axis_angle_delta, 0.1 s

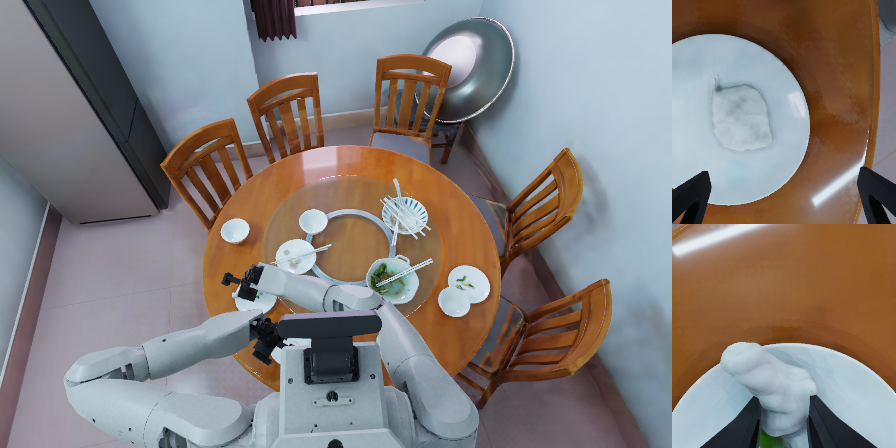R 561 325 28, 8 42 -91, 97 -23 -2, 27. L 316 181 96, -12 -17 -98, -82 57 0, 89. Camera -82 3 1459, 56 -3 -83, -6 -100 0

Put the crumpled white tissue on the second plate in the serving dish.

right position: 0.6 -0.4 3.1; rotation: 0.40 -0.70 -0.59 0.7; gripper: 2.4
left position: 0.3 0.0 0.2; rotation: -0.27 0.71 -0.65 0.4; gripper: 9.0
